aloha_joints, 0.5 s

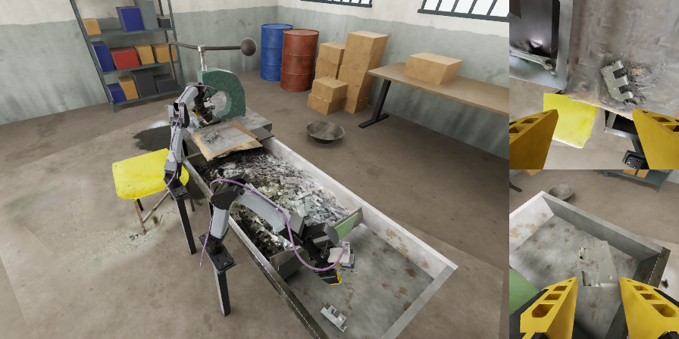R joints -56 102 73 -12 -1 1, 281 -661 260, 43 -61 -66, -83 -56 -3, 52. L joints 42 127 137 -87 0 30, 344 559 311, 17 15 -97, 22 -97 -11, 93. Camera -211 -860 1067, 44 65 -62, 83 -56 0
[0.732, 2.209, 2.387, -1.520, 0.000, 0.521, 1.00, -0.974, 1.787, 1.268, -0.206, -0.010, 0.024, 0.56]

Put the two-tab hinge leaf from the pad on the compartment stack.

[0.732, 2.209, 2.387, -1.520, 0.000, 0.521, 1.00, -0.900, 2.246, 1.179, 0.329, 0.392, 0.399, 0.50]
